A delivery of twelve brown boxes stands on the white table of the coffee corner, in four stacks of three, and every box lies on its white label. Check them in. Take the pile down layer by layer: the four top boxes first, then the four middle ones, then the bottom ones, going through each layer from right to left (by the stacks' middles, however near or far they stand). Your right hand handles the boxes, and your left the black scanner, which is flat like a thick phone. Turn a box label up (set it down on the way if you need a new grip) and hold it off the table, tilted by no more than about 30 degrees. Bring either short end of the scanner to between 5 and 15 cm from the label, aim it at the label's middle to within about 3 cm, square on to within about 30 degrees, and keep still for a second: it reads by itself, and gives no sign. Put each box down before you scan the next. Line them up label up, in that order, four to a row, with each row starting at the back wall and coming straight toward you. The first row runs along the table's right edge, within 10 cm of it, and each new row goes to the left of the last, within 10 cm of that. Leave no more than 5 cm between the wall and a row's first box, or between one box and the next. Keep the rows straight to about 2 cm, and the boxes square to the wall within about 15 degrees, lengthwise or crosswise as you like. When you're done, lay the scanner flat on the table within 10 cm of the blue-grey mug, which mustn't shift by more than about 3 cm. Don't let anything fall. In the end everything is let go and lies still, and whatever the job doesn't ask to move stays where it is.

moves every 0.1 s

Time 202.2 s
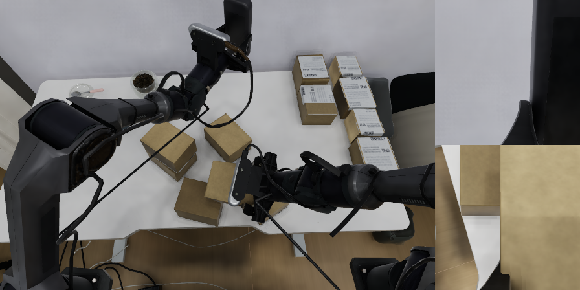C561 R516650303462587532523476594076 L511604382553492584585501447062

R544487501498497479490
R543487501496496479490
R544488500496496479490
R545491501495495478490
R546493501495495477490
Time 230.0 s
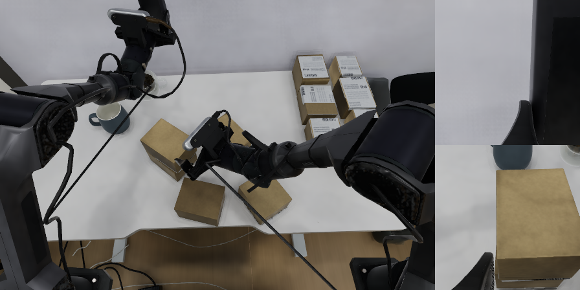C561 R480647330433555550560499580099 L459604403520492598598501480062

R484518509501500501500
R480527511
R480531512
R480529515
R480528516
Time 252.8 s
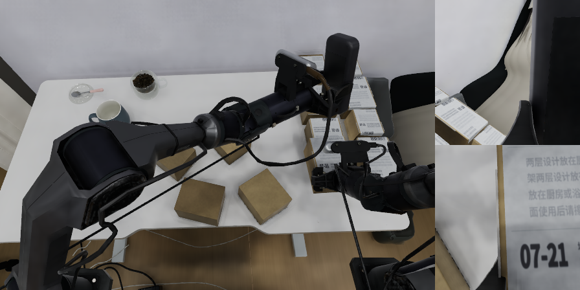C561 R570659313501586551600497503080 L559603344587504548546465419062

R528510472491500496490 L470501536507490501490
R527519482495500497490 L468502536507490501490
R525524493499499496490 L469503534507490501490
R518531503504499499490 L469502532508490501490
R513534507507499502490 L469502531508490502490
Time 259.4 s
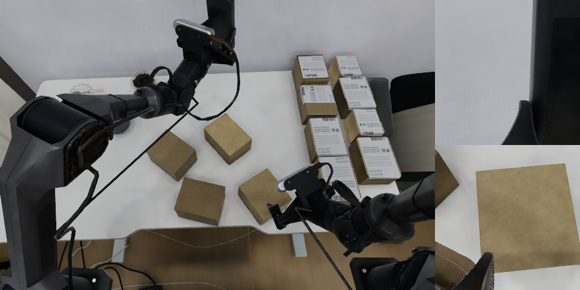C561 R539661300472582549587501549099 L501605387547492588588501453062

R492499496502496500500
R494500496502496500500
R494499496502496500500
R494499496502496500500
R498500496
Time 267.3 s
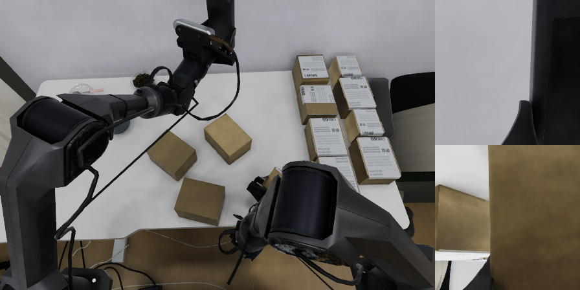C561 R542671310548558566420497560090 L501605387547492588588501453062

R503507499
R503507498
R503507498
R503507498
R503507498
R503507498
R503507498
R503507498
R503507498
R503507498
R503507498
R503507498
R503507498
R503507498498499499514
R503507498498499499511
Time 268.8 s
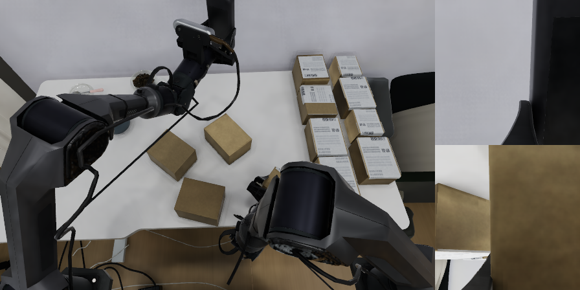C561 R542672310548558566420498560095 L501605387547492588588501453062

R503507498498499499508
hold
R501497501
R501496501
R497483498
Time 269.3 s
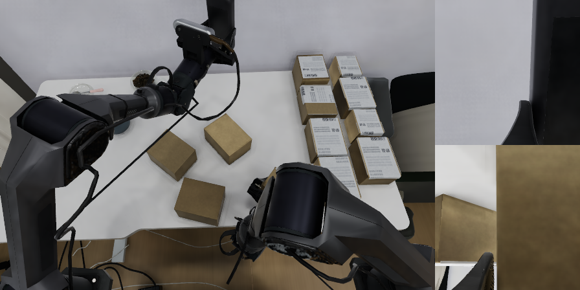C561 R542674309547560565420499559099 L501605387547492588588501453062

R494470495
R494459492
R497456489
R499463492500507501500
R501472495500514505500
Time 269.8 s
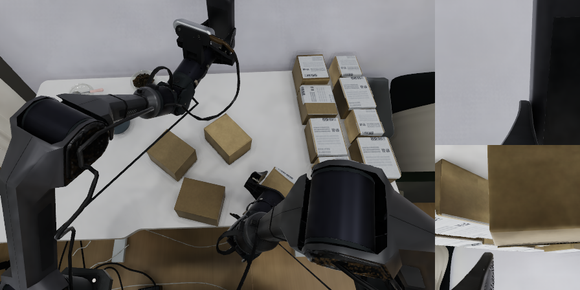C561 R539660307548560564422496562099 L501605387547492588588501453062

R502482497499519508500
R499487500499522511500
R498490501499522511500
R498491502499522511500
R498491502500522511500
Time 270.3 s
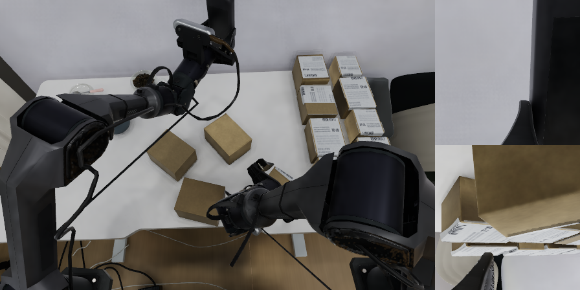C561 R539657308556568548445487582099 L501605387547492588588501453062

R497492502500522512500
R497493502500522512500
R496493502500522512500
R496494502501523512500
R496494503501523512500
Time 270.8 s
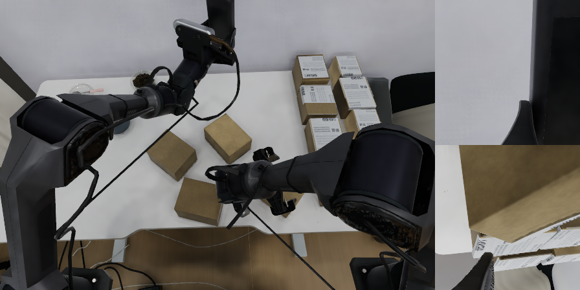C561 R539655309557576532474481594099 L501605387547492588588501453062

R497495503502524511500
R497495503502524511500
R497496503502524511500
R497496503502524511500
R496496504503524510500
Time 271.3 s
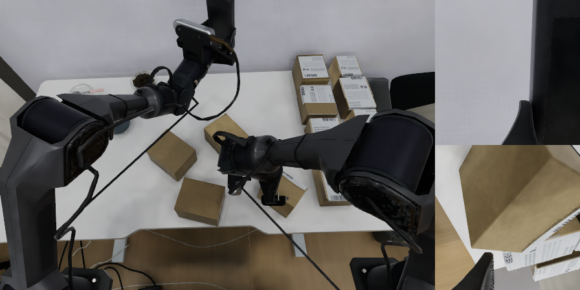C561 R539655311554583516508477597099 L501605387547492588588501453062

R496496504503524510500
R496496504503524510500
R497497503502524509500
R497496503502524509500
R497496503502524509500
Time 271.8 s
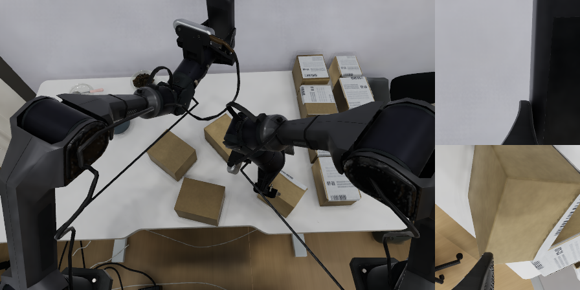C561 R539655313548588502541476588099 L501605387547492588588501453062

R497496503502525508500
R497496503502525508500
R498496502502525508500
R498497502502525507500
R498496502501525507500
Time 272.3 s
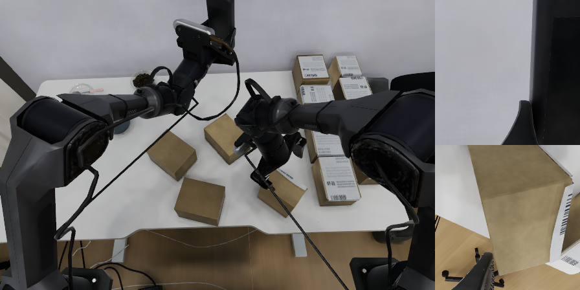C561 R540656314539591489569478569099 L501605387547492588588501453062

R497495503502525507500
R498495502501525507500
R498495501501525507500
R498494501501525507500
R498494501501525506500
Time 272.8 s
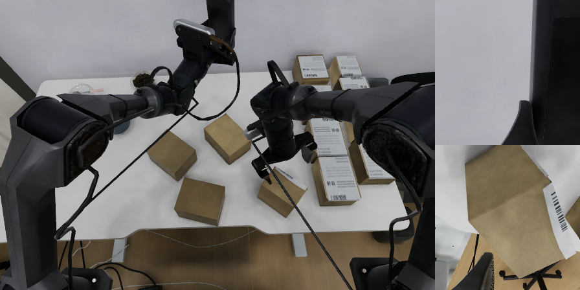C561 R541655314528594478590483541099 L501605387547492588588501453062

R498494501500525506500
R499495500500525506500
R499495500499525506500
R500495499499525506500
R500496498499525506500
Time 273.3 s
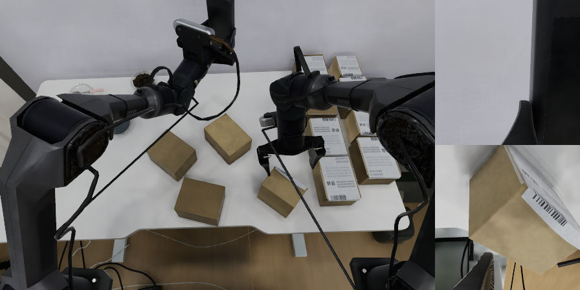C561 R543655314514594470599488508099 L501605387547492588588501453062

R500497497499525505500
R500498498499525506500
R500498498498525506500
R500498498498525506500
R499498498499525506500
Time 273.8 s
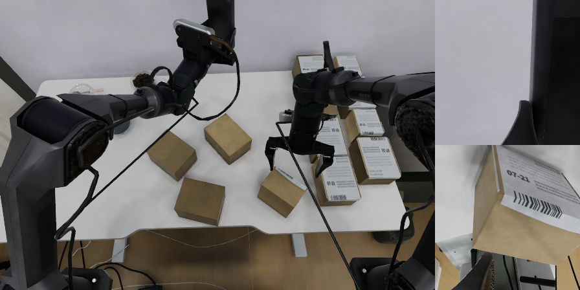C561 R545655313498593464596492475099 L501605387547492588588501453062

R499498499499525506500
R498499499499525507500
R499499500499525507500
R499499500499525507500
R498498501500517505500
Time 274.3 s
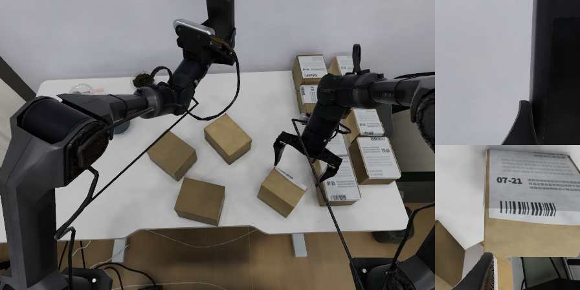C561 R546655312480591464583496445099 L501605387547492588588501453062

R497497502501509503500
R496497502502503502500
R496497502502502501500
R496497501
R496497501
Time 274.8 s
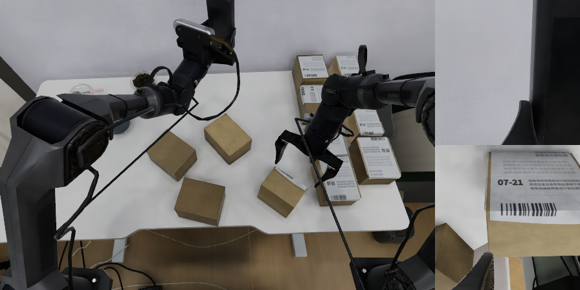C561 R545655312478591466580497441099 L501605387547492588588501453062

R497498501
R497499501
hold
hold
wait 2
R497510498500501501500
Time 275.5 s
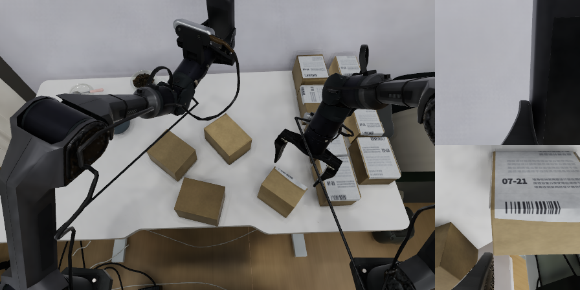C561 R545655313476591467580499440099 L501605387547492588588501453062

R494521496500502501500
R493525495
R494526494499501500500
R495523495
R496521495
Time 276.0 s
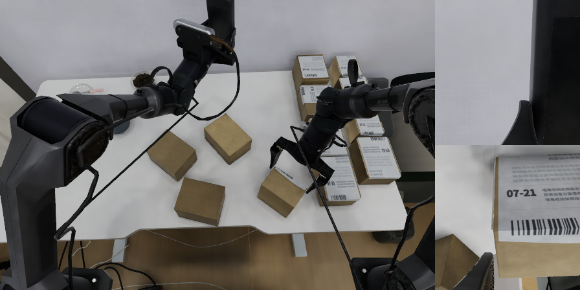C561 R542663311475591468577499436099 L501605387547492588588501453062

R497520495
R497520494
R497521494
R497521494
R497521495
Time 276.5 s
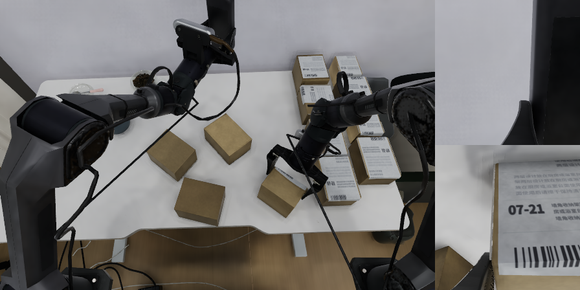C561 R541670310475592468577499436099 L501605387547492588588501453062

R498521495
R498521494
R498520493
R498515494
R499509496
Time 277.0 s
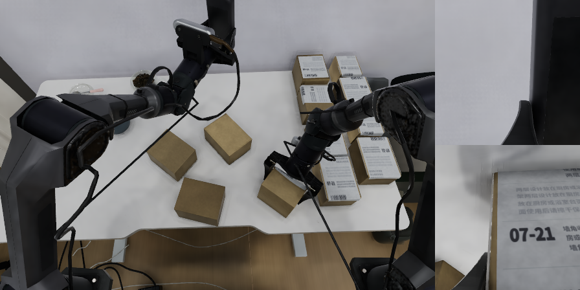C561 R540676309475592469577499436099 L501605387547492588588501453062

R500505497499498500471
R500504497499498500471
R500504497499498500481
R501504497499498500483
R501503497499498500483
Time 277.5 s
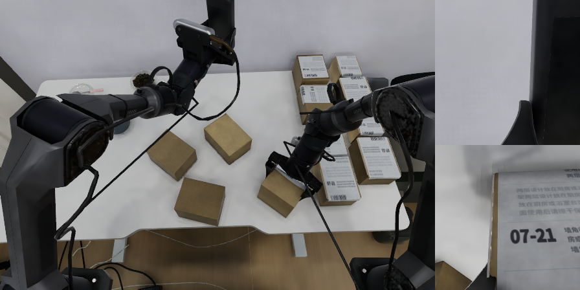C561 R540676309475592469577499436088 L501605387547492588588501453062

R500503497499498500483
R501491500501498500490
R501479503504498500490
R502475512511496499490
R503474521518494499490
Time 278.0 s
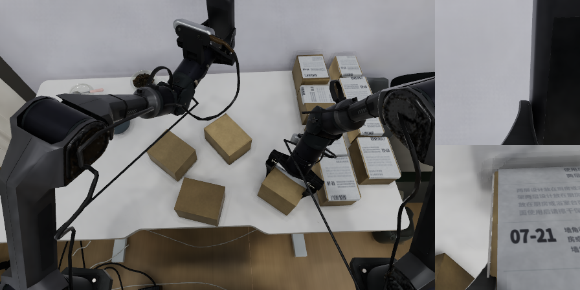C561 R540673310476593473579503439088 L501605387547492588588501453062

R504477528523493499490
R505479532525493499490
R505479534526492499490
R505477535527492498490
R505475535527493498490
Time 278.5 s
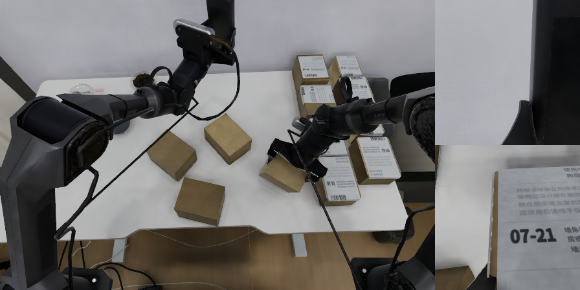C561 R542667320478598500585519452088 L501605387547492588588501453062

R504474535527493498490
R504474537528493497490
R503474537528493496490
R502475538527494495490
R501476539527494495490
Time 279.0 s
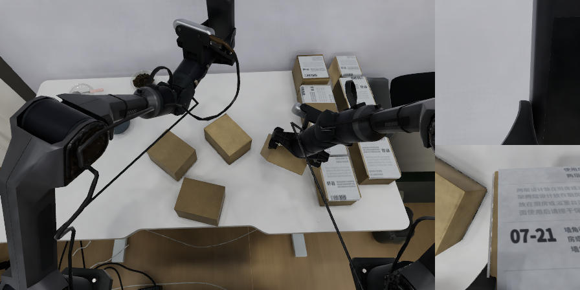C561 R543662332482594529591527469088 L501605387547492588588501453062

R499478540527494494490
R498479541528494493490
R497482542528494492490 L513501499498504499490
R497486542527495491490 L526501498495507497490
R496488541526497491490 L537502496492510496490
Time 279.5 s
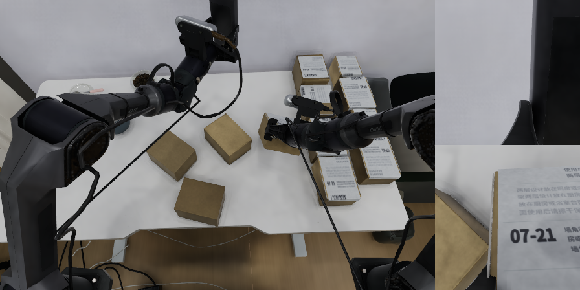C561 R542660345487582556596524488088 L504603388549492587587498451062

R495488541526498490490 L543507493490512497490
R493487541527498490490 L543513492489512499490
R492485543528499490490 L542515492488511499490
R494482534522500495490 L528514495491507500490
R494481532520500495490 L525512495492506500490
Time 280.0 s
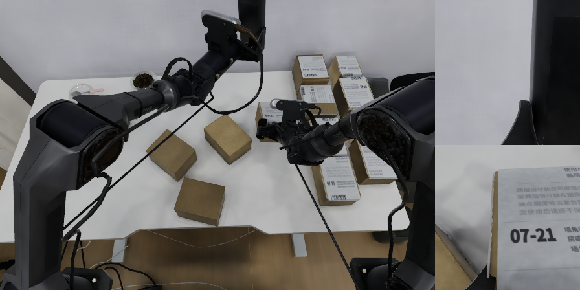C561 R539663355494567574599511498088 L520603385560500580579489440062

R494481530519500496490 L524511495492506500490
R494481530520500495490 L524510495492506500490
R495480524516501498490 L518510496494504500490
R495479522515501499490 L516510496495503501490
R496479521514501499490 L514510497495503501490
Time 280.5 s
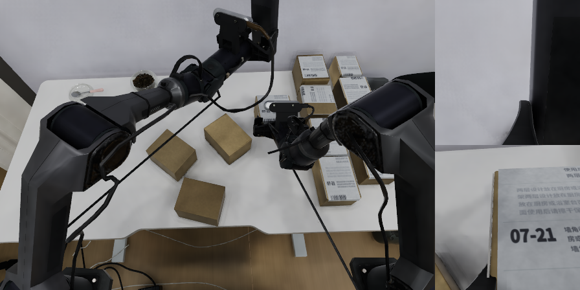C561 R538664361497556583600503501088 L527604384564505576576484437062

R496479521514501499490 L513510497495502501490
R496479520513501499490 L513509497495502501490
R496479519513501500490 L513509497495502501490
R496479519512501500490 L512509497495502500490
R496478518512501500490 L511509497496502500490
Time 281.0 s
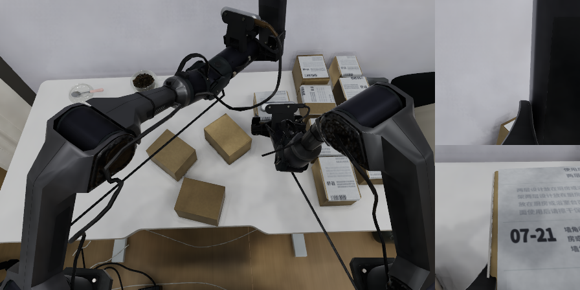C561 R537665364499549587600499502088 L531605383566509575575481436062

R496478517511501501490 L509509498497502500490
R497478515510501502490 L506509499
R497478513509501502490 L504508499
R497478512508501503490 L503507500
R498478512508501503490 L503507500
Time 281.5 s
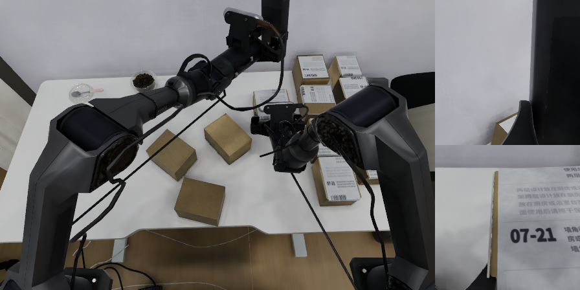C561 R537664366499546589600497503088 L532605383567509574574480436062

R497479512507501503490 L503507500
R498481510506501503490 L502507500
R498485507504501502490 L502504499
R499490504503501502490 L501502500
R500495502
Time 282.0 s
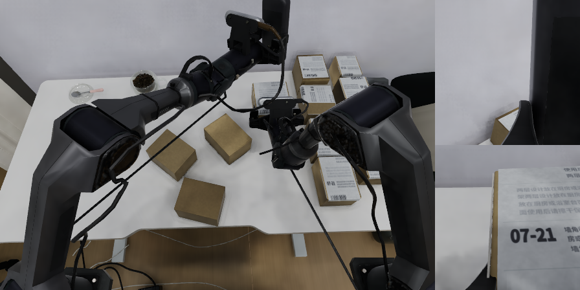C561 R536660368498541591600499502088 L533607383567511573574479436062

hold
hold
hold
hold
hold
hold
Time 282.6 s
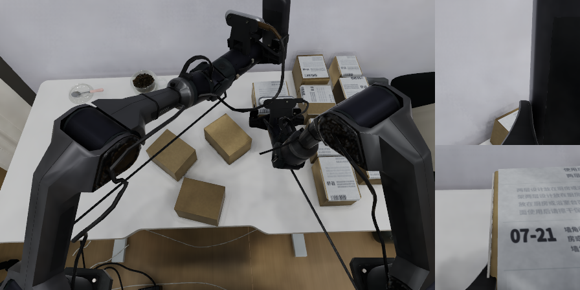C561 R536659369498541591600499502088 L533607383567510573574479436062

hold
hold
hold
hold
hold
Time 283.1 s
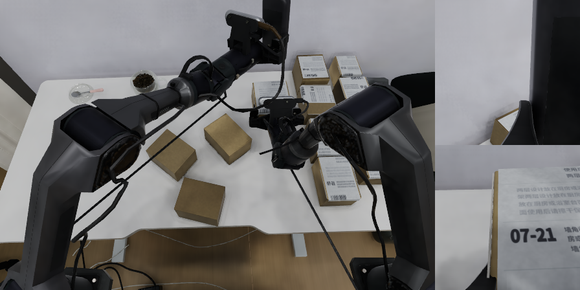C561 R536659369498541591600499502088 L533607383567510573574479436062

hold
hold
hold
R502505512 L488499506502498500490
R504509525 L475499512504495500490
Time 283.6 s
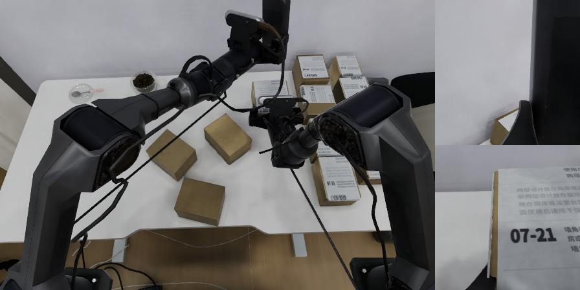C561 R536659371499540592600501501088 L532607383567510574574480436062

R507514535 L465499516506493501490
R508519538498500498490 L458496519507492501490
R508521538498499497490 L456491518508491500490
R507521538498498496490 L457487516509491499490
R508520537498498496490 L457487514509491499490
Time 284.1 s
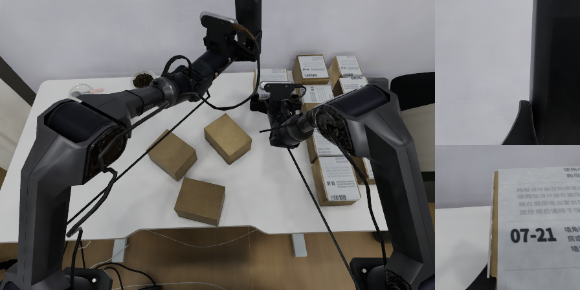C561 R538664387500540592600502499088 L516609390559506581581486443062

R508520538498498497490 L459487512509491500490
R508520538498498497490 L458489512509491501490
R508520538498498497490 L457489511509490501490
R509519537499497497490 L456489510508490501490
R509518537499497497490 L455490509508489501490
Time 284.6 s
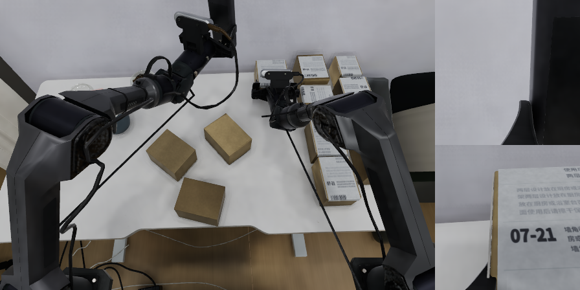C561 R541671403500540592600502499088 L500608394549500587587493451062

R509519535499497497490 L456490508508489502490
R509519530499497497490 L460490506507490502490
R507517521499497497490 L468490504506492502490
R504517513498498497490 L473491502505493501490
R502515507499498497490 L477491501505494501490
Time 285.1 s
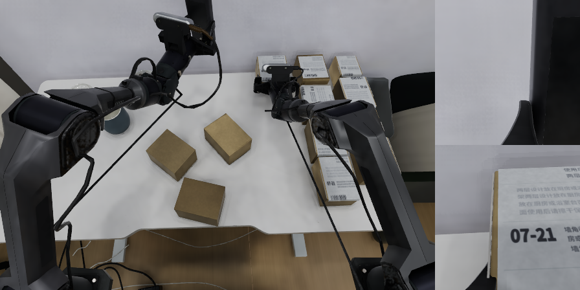C561 R543677413499540592600501500088 L488607396539495592592498461062

R501514504499498498490 L479492501504495501490
R502512503 L481493501504495501490
R502510503 L483493500503496501490
R502509503 L484493500503496501490
R502509503 L488493499503497500490
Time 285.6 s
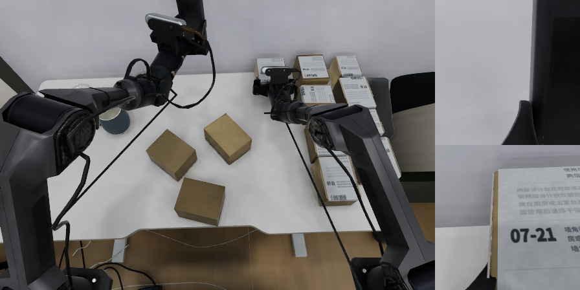C561 R543680414499540591600501501088 L483606397536494593593501464062

R502510503 L492493499503498500490
R502511503 L494493499
R502509502 L494494499
R503506501 L495495499
R503504501 L495495499
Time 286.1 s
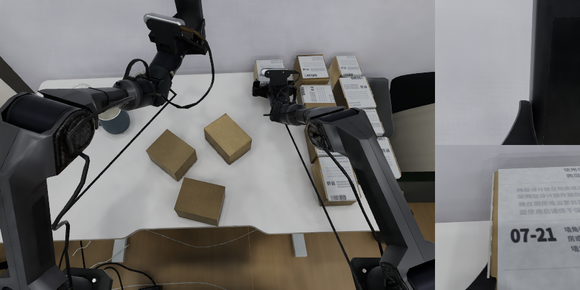C561 R543682414498540591600502501088 L482606397535492593594501465062

R503503501 L496495499
R503503501 L497496499
R503503501 L498498499
R502503501
R501503500
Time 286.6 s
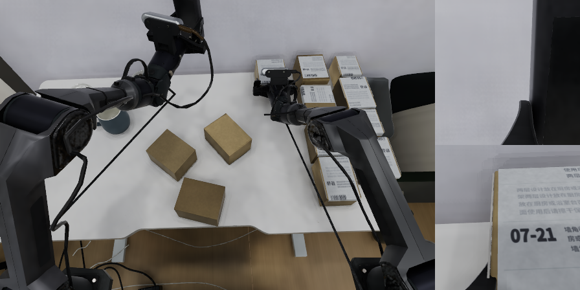C561 R543682415499540592600501501088 L481604396534491593594501466062

R500503499
R500502499
R500502499
R500503499
R500503499
R500502499
R500502499
R500502499
R500502499
R500502499499500500514
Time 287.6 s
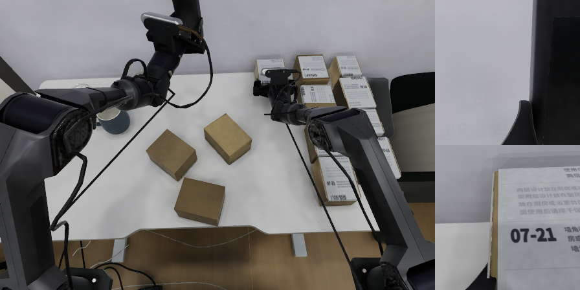C561 R543682415498540592600500502089 L481605396534491594594501466062

R500502499499500500513
R500502499499500499509
hold
hold
hold
